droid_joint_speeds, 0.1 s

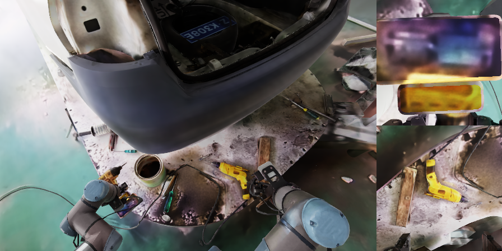R joints 45 -127 110 -95 -71 -40, 374 -368 447, 50 -3 -87, 2 100 -3, 87. L joints 59 -105 136 -125 -82 -72, 386 274 136, 15 9 -98, -67 74 -3, 49. Camera 196 -100 1097, 54 1 -84, 1 -100 -1

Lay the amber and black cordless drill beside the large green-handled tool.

[0.00, 0.00, 0.00, 0.00, 0.00, 0.00, 0.00, -0.87, -0.90, 0.22, 0.49, 0.39, -0.69, 0.90]
